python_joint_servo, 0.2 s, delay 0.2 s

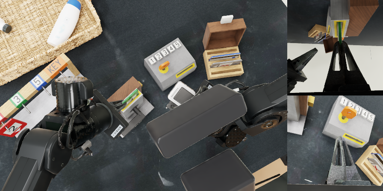R joints 73 87 -54 -1 -64 2, 287 -81 151, 76 9 -64, 36 -88 31, 0. L joints -41 90 -93 43 -5 -140, 325 66 173, 15 -60 -79, 97 24 0, 4. Camera 199 76 817, 18 -10 -98, -49 -87 0
right.servo_j([1.266, 1.526, -0.940, -0.021, -1.114, 0.038])
right.gripper.move(0.000)
left.servo_j([-0.711, 1.570, -1.615, 0.756, -0.090, -2.444])
left.gripper.move(0.004)

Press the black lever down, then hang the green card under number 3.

right.servo_j([1.383, 1.753, -0.999, -0.138, -1.254, -0.086])
left.servo_j([-0.698, 1.557, -1.539, 0.682, -0.103, -2.433])
left.gripper.move(0.000)
